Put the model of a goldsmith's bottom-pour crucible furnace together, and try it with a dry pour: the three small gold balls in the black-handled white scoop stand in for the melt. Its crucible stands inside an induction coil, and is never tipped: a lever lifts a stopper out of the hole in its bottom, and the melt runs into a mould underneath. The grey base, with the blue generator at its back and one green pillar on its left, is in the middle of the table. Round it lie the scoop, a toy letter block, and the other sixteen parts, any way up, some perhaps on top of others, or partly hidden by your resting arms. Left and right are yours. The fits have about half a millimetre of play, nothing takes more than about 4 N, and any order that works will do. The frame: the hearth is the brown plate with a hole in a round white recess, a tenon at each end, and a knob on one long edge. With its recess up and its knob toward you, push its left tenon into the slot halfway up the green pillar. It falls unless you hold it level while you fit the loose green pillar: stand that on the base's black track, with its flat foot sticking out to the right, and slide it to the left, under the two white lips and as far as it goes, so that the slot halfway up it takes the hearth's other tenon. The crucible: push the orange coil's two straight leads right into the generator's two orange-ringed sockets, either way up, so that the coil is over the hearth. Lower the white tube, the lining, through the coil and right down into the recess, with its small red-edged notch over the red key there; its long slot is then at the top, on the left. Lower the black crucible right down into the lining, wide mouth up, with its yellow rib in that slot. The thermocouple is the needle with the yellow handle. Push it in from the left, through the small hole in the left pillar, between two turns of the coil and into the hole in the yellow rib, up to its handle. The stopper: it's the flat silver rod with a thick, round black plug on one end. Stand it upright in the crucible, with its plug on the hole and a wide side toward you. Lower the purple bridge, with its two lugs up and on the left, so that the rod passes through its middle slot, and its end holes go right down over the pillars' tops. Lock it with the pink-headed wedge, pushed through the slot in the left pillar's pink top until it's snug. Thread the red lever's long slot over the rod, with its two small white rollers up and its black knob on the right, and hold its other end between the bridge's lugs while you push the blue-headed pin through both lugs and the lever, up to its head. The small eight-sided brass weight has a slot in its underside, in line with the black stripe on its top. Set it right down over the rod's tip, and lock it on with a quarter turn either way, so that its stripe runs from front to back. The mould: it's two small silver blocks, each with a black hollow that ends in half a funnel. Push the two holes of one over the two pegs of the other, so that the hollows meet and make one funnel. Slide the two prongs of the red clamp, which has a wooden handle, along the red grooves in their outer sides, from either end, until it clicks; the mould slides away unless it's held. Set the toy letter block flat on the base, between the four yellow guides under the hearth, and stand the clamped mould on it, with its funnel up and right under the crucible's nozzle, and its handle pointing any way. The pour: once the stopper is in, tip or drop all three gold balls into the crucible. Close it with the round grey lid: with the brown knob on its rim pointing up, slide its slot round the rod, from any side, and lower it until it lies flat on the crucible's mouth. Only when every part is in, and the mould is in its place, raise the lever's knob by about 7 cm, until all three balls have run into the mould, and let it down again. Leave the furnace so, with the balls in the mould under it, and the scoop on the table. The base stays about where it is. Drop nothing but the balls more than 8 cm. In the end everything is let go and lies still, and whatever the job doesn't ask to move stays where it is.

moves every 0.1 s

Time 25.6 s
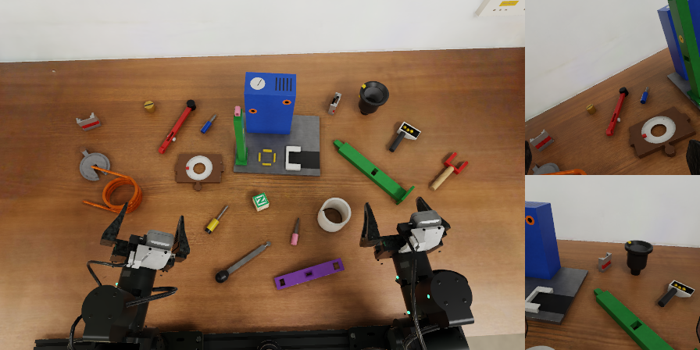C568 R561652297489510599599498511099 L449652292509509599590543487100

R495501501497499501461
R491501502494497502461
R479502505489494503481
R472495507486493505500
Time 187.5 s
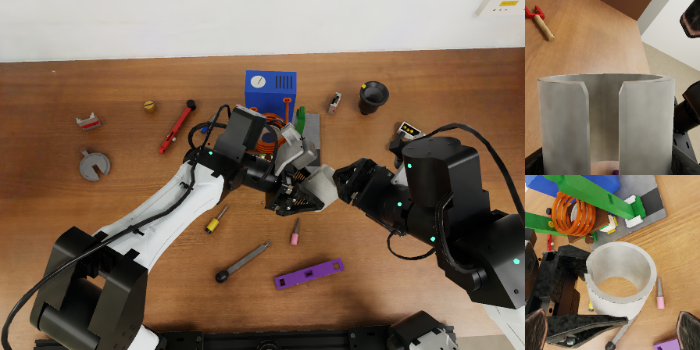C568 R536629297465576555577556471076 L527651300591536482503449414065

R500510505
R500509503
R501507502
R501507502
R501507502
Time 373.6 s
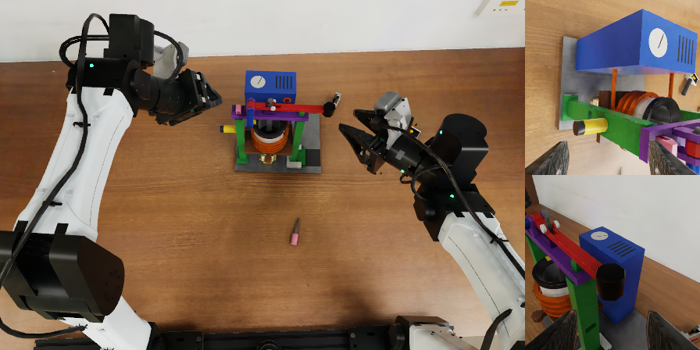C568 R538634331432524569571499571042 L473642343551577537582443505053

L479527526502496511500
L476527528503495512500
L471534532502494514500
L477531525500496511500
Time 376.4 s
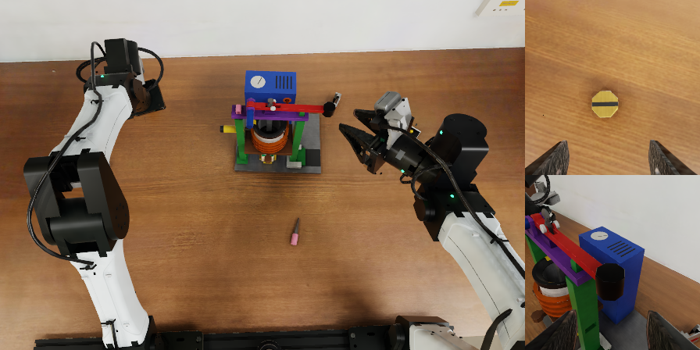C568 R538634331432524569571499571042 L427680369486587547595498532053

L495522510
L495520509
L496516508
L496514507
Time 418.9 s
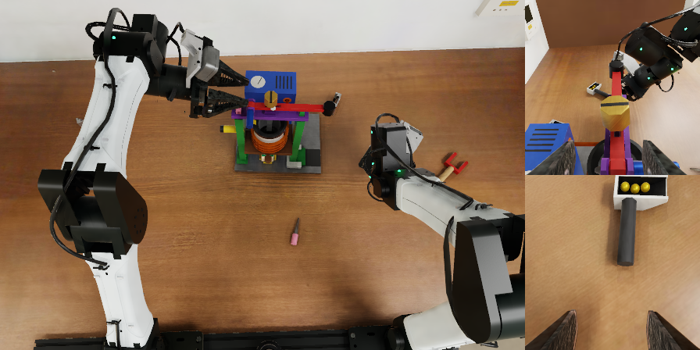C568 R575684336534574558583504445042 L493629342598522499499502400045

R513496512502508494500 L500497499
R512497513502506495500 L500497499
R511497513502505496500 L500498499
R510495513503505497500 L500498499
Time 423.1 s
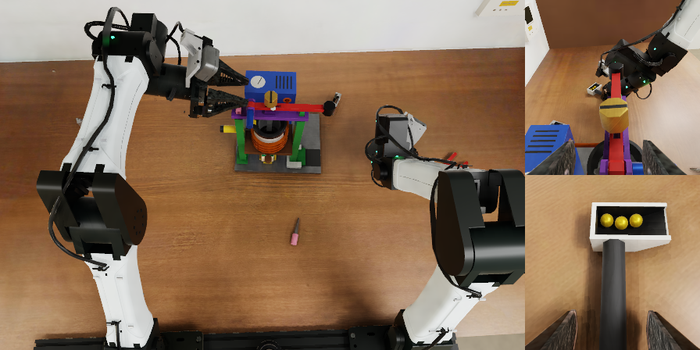C568 R585693347542571557580500440042 L493628341598522500499503400045

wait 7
R500501499499500500495
R500501499499500500495
R500501499499500500495
R500501499499500500495
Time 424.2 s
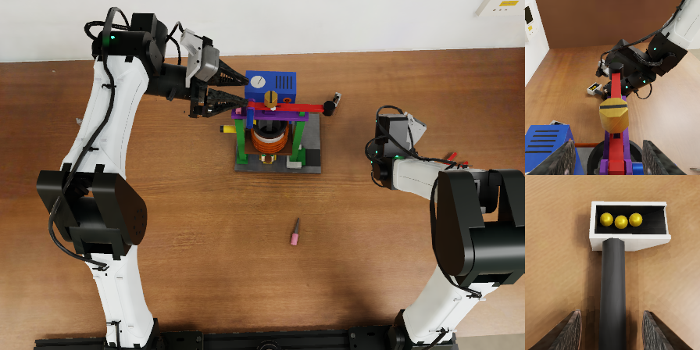C568 R585693347542571556580500440036 L493628341598522500499503400045

R500501499500500500495
R500500500500500500495
R500500500500500500495
R500500500500500500495
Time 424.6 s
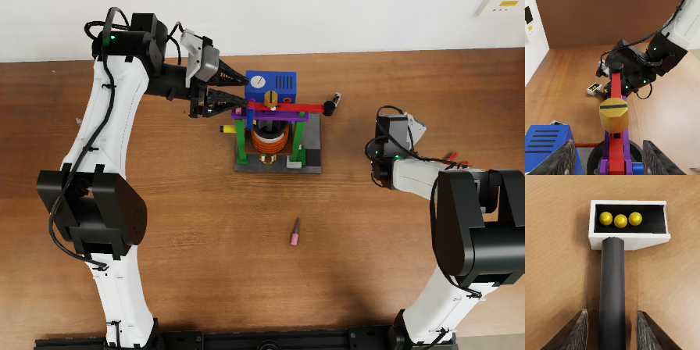C568 R585693347542571556580500440029 L493628341598522500499503400045

R500500500500500500495
R500500500500500500495
R500500500500500500495
R500500500500500500495
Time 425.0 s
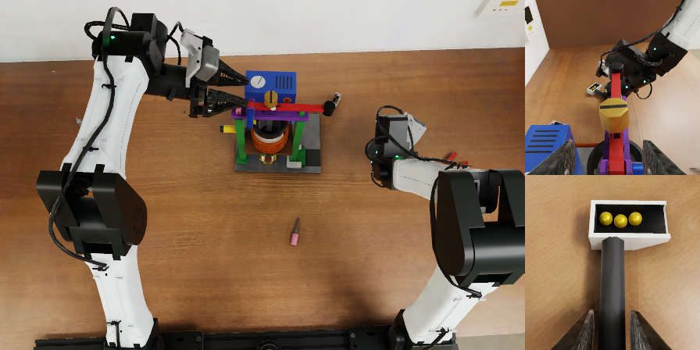C568 R585693347542571556580500440022 L493628341598522500499503400045

R500500500500500500495
R500500500500500500495
R500500500500500500495
R500500500500500500495
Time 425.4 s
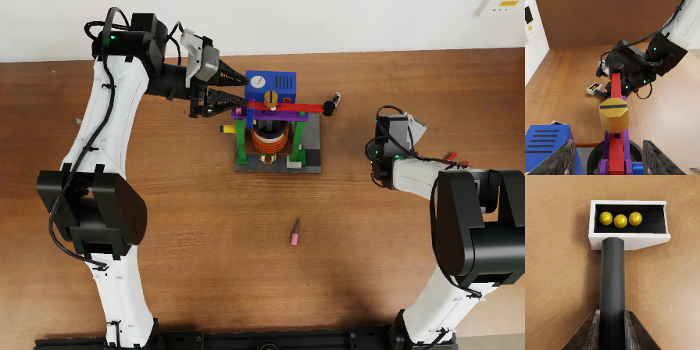C568 R585693347542571556580500440015 L493628341598522500499503400045

R500500500500500500495
R500500500500500500495
R500500500500500500495
R500500500500500500495
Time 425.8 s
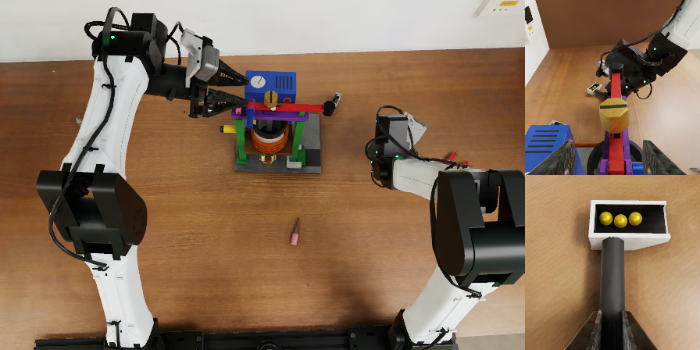C568 R585693347542571556580500440014 L493628341598522500499503400045

R500500500500500500509
hold
hold
hold
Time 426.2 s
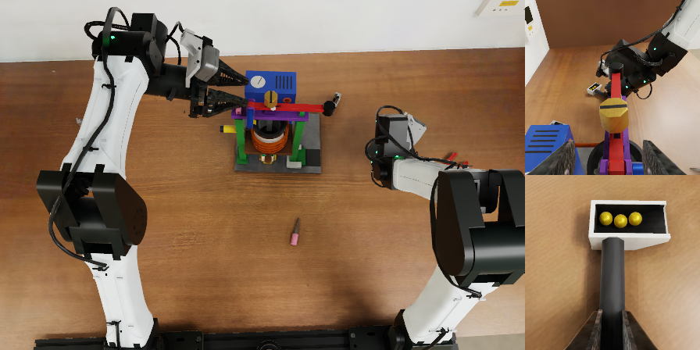C568 R585693347542571556580500440014 L493628341598522500499503400045

R500494500500500500490
R500489500
R494476499501498500490
R488463497501496500490
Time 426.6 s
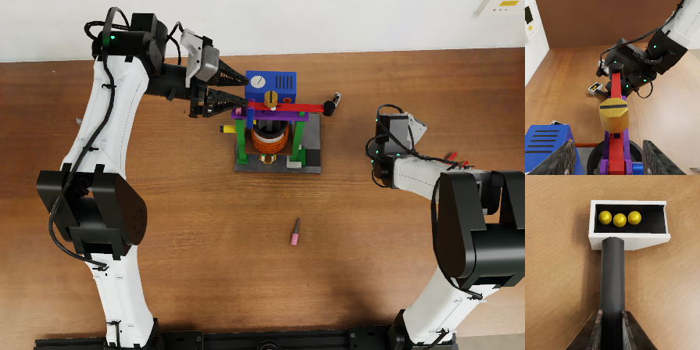C568 R585692345542573553580498440014 L493628341598522500499503400045

R473453493505490500490
R458444493509485500490
R451450487509481499490
R454463481507481499490
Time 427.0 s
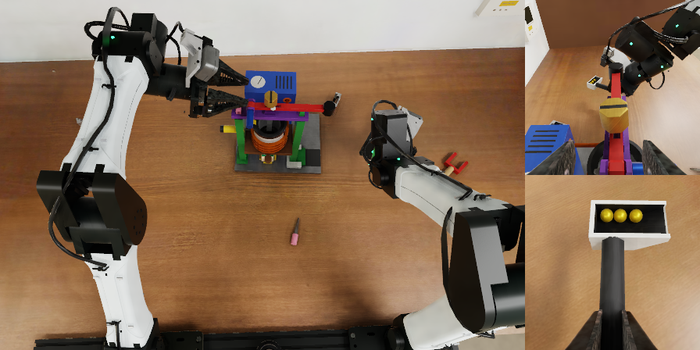C568 R574678342535570563587501451014 L493628341598522500499503400045

R460473478505483498490
R472481485504488499490
R471479484505487499490
R470478479505485499490
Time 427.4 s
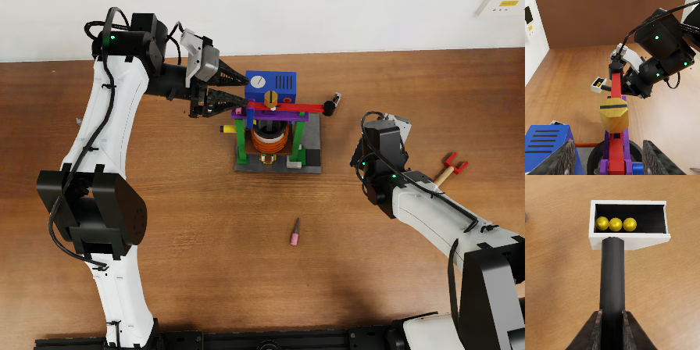C568 R565674337527568568593500463014 L493628341598522500499503400045

R464476475506483499490
R462474474507481500490
R463478471507481499490
R466481471506482499490
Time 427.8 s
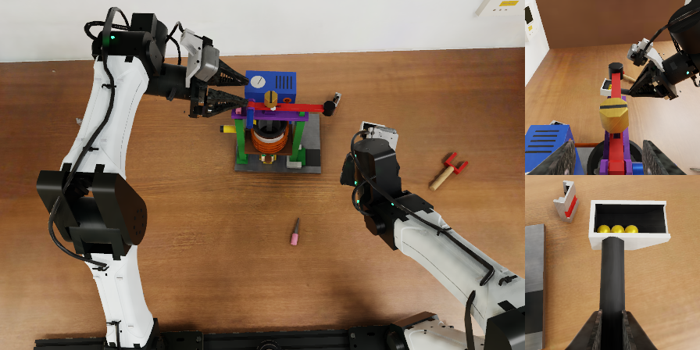C568 R555668328514564576598501481014 L493628341598522500499503400045

R468484469507482499490
R469485467507481499490
R472488469506482499490
R469487471505482500490
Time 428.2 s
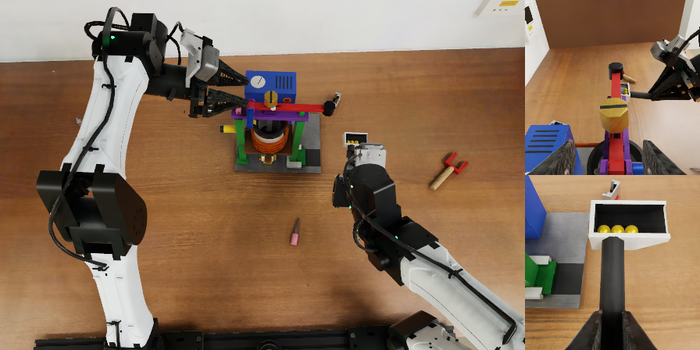C568 R546663319501559581600500498013 L493628341598522500499503400045

R465489471504481500490
R470492475502483500490
R467491481499485500490
R463489486496487499490
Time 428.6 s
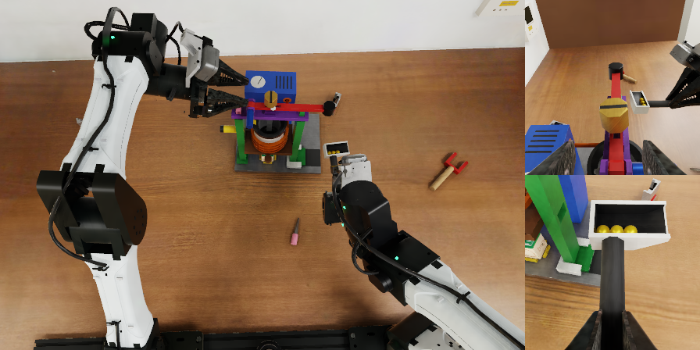C568 R537663311489561579599498515013 L493628341598522500499503400045

R455482490495486501490
R451470496497488503490
R451469494497488504490
R451472491496489504490
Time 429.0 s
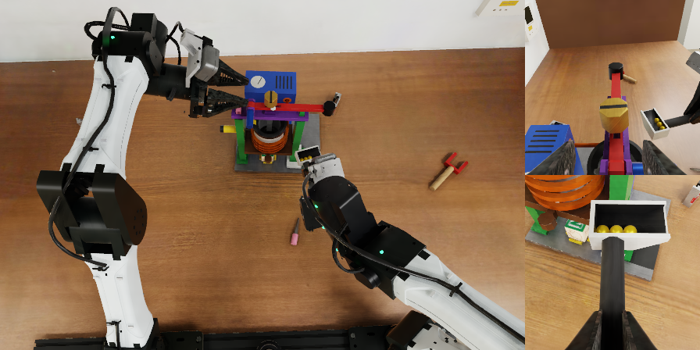C568 R523659308481568571596496529013 L493628341598522500499503400045

R465478494498493504490
R466478492497493504490
R468479489496493503490
R464477489497492504490
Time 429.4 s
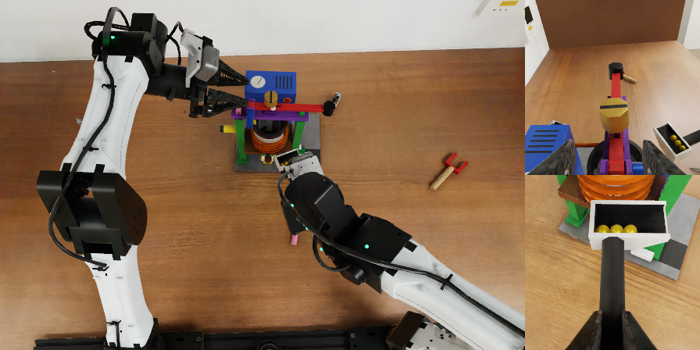C568 R514655304477573564593497537013 L493628341598522500499503400045

R467477490498494504490
R476482493499496504490
R478481500499496504490
R478478505498496503490
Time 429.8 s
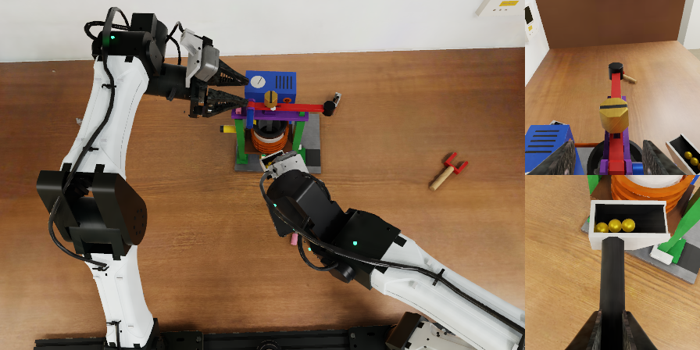C568 R508652303475576560591497542013 L493628341598522500499503400045

R481478507499496503490
R487481507501497504490
R493486507501498504490
R495488506501498503490
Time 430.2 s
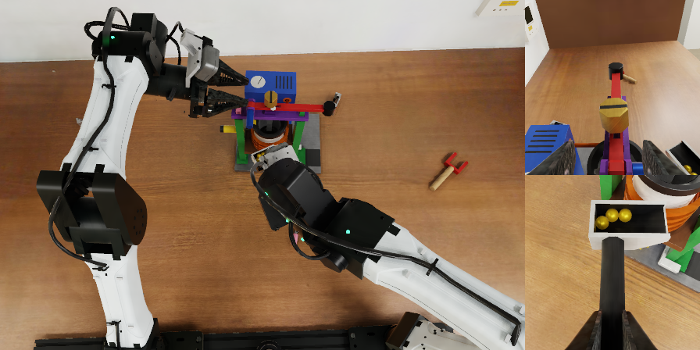C568 R505650305473576559590499543013 L493628341598522500499503400045

R496488506501499503490
R496488504502499503490
R496489503502499503490
R496489503
R496489503
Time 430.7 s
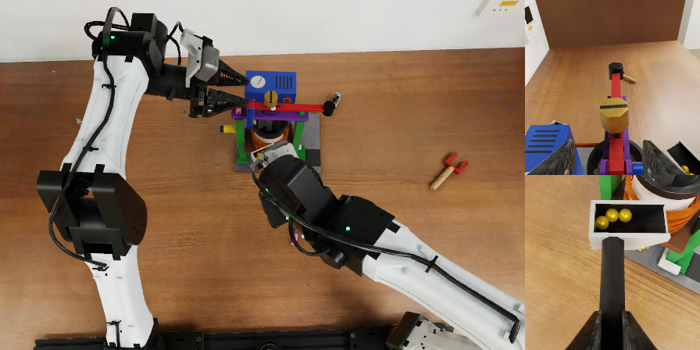C568 R505650305472576558590499544013 L493628341598522500499503400045

R496489503
R497490502
R498493502
R499495501
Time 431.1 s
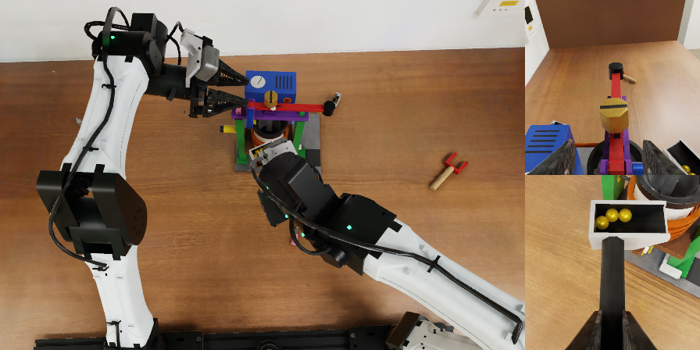C568 R504648306471575559590500544013 L493628341598522500499503400045

R499496501
R499497500
R500498500
R500498500
hold
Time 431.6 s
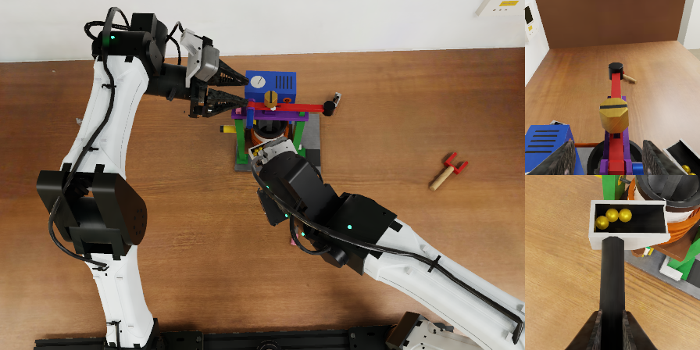C568 R504647306470575559590500544013 L493628341598522500499503400045

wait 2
R500498501498500500490
R500497503497500501490
R500495507493500502490
R501498508489499501490
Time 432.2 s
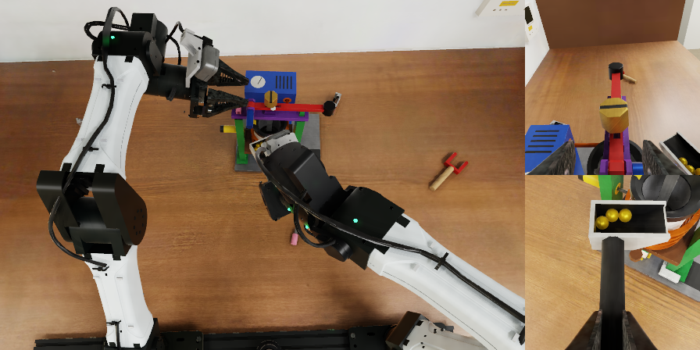C568 R505644308469576557590504543013 L493628341598522500499503400045

R499501510487498502490
R497503510487497503490
R496506505490497502490
R495506503491497503490
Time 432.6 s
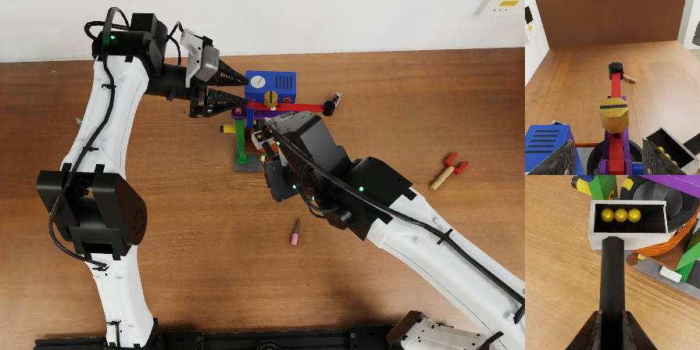C568 R505642312467580550590511542013 L493628341598522500499503400045

R496507503491497503490
R497508504491498502490
R498508504491497502490
R497508504491497503490
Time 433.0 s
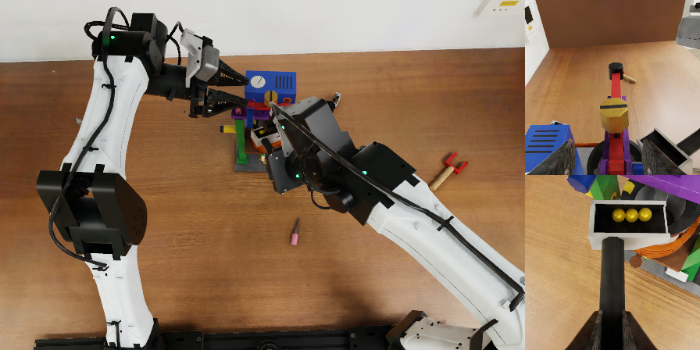C568 R505641314463581545589517542013 L493628341598522500499503400045

R498508504493497503490
R497508502493498502490
R497509500493498501490
R497509500494498501490
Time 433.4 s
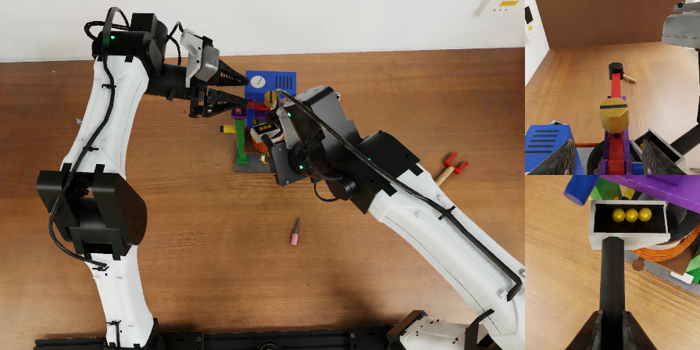C568 R505640315460581542588521542013 L493628341598522500499503400045

R498510499495498500490
R498510498496498499490
R498510498496499499490
R498511499496499499490
